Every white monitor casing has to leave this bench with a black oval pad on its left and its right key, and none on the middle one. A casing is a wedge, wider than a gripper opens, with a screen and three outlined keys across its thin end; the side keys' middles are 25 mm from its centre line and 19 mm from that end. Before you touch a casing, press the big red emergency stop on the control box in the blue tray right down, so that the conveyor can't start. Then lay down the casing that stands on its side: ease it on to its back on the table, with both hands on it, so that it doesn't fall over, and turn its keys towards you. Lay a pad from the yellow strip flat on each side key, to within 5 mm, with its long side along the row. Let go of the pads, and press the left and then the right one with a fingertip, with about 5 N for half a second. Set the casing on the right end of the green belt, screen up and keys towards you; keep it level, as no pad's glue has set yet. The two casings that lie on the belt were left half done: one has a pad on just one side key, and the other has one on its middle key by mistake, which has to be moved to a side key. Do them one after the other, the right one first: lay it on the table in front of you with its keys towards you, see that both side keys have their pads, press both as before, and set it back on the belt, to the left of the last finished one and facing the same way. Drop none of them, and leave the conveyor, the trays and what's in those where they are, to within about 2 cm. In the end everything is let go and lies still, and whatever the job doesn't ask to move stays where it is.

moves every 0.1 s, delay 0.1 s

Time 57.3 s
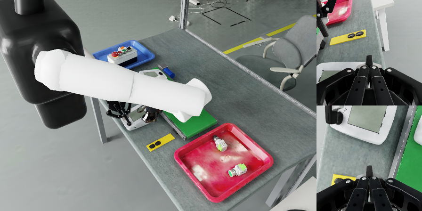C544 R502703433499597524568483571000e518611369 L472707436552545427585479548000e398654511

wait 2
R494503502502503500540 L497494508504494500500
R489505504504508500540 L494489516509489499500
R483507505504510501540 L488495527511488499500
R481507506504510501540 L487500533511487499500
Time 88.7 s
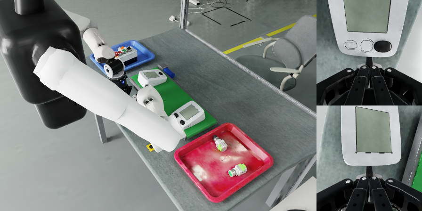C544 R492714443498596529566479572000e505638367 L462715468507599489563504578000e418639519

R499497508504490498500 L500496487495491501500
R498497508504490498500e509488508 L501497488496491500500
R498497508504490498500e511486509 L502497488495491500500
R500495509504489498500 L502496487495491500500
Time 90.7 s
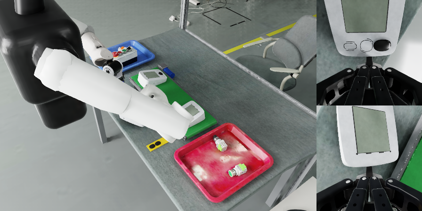C544 R496713447500593536545468583000e510631370 L460715463505598482542514590000e414644517

R498497509506485497500 L503496486493484500500
R497497509506485497500e507487509 L503497485493485500500
R496498509506484498500e508486510 L503497486493485500500
R497497511507484498500 L504496485493484499500
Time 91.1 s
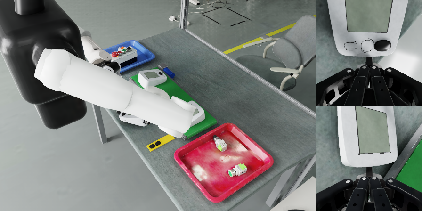C544 R497712451497590543525459588000e512628372 L459715459507597476521522595000e410648514

R495497510507485499500 L505497486494484499500
R494498509507485499500 L505497486493485499500
R493499509507484500500 L505497486493484498500
R492499508507484500500 L505497487494484498500
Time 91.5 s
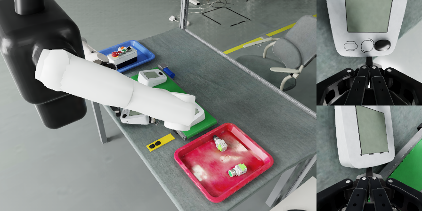C544 R498711455491586551504449586000e513625374 L459715454513594470498531595000e405653511

R492499508507485500500 L506497487493484498500
R492500507507485501500 L507497488493484497500e479516480
R491500507507485502500 L507497489494484497500e478517477
R489501506506484502500 L506498488494483498500
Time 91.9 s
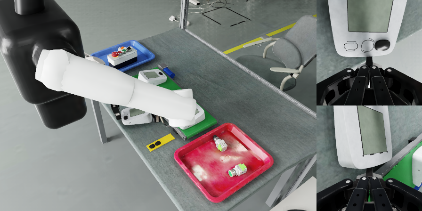C544 R497710459481580557485440579000e514624376 L460715449521591465478539589000e398658504

R489501506506484502500 L508498488494483497500
R489500505506485502500 L509497489494484496500
R489501504506485503500 L509497490494484496500
R489501504506485503500 L509498491495484496500e478512466
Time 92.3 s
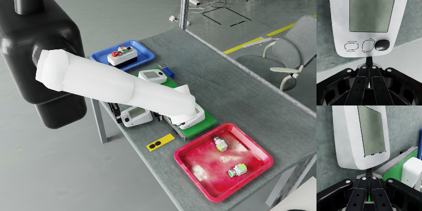C544 R496709463468574560470432567000e513624380 L462715444532588464459547578000e390664495

R489504502504490502500 L507499494497489497500e483509471
R489507499501494502500 L504501496497494498500
R492508497500496502500 L504503501499497499500
R493508497499498502500 L503504502
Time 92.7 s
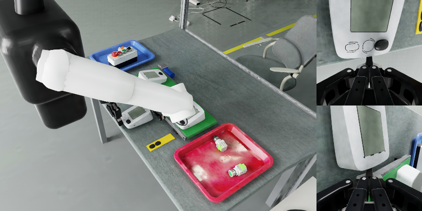C544 R494710465460570560464428560000e512626383 L463715441539585464451552570000e384667486

R494506498 L502502501e495502490
R495505499 L501501501e493502488
R497504499 L499501499
R498503500 L498501499
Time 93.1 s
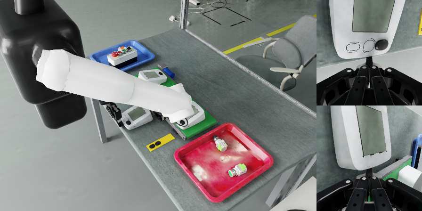C544 R494711465459569559464428560000e511627384 L463717441540585465451552570000e383667483

R500502501 L496500498
R502500502 L495499497
R504499503 L494500497e490501488
R503499503 L496500498e492501489
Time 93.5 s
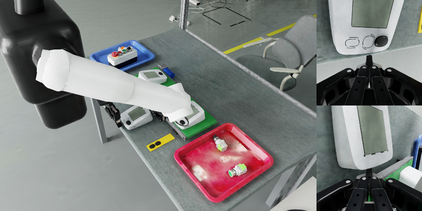C544 R494712465458570558464429560000e511628385 L462717441540585466451552570000e381667481

R501499502 L498499496
hold
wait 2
R503495498499500499535 L496498506504505498500
R506491496496499498535 L492497512509510496500
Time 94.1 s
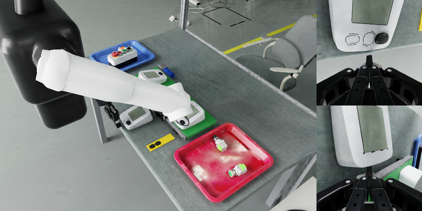C544 R495712466458570558464429560005e511627385 L461716440540585466452552571000e380667480

R510487493494499497526 L490497517512513495500
R511485492494500496507 L490496517512514495500
R512485491493500496500 L490496517512514495500e493495516
R512485490493500496500 L490496517512514495500e492495513
